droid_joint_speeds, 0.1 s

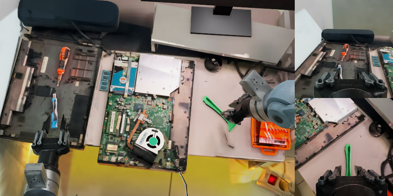R joints 48 50 -136 103 100 -3 6, 416 -246 63, 25 24 -94, 68 -74 0, 33. L joints 90 -69 -18 -108 -18 5 -18, 407 224 77, 90 -1 -43, -1 -100 0, 35. Camera 114 -13 1063, 33 -1 -94, -4 -100 0

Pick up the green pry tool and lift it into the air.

[-0.10, 0.04, 0.05, -0.07, 0.03, 0.01, 0.01, 0.68, 0.00, 0.00, 0.00, 0.00, 0.00, 0.00, 0.00, 0.65]
